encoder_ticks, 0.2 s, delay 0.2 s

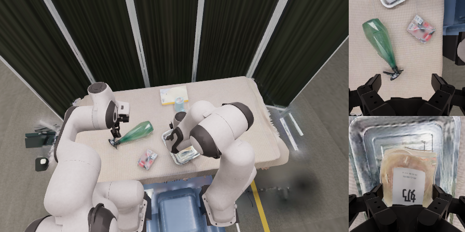R joints 37 10 -8 -158 8 167 -43, 341 -75 37, -1 0 -100, 33 -95 0, 79. L joints 0 -40 0 -153 1 112 45, 330 250 322, 0 2 -100, -100 2 0, 85. Camera -154 -16 1194, 52 -2 -85, -9 -100 -3
2470,2163,1957,253,2135,3951,1562,79,2045,1591,2046,308,2057,3326,2561,85

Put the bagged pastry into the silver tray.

2459,2179,1967,260,2138,3963,1561,79,2045,1591,2046,308,2057,3326,2561,85
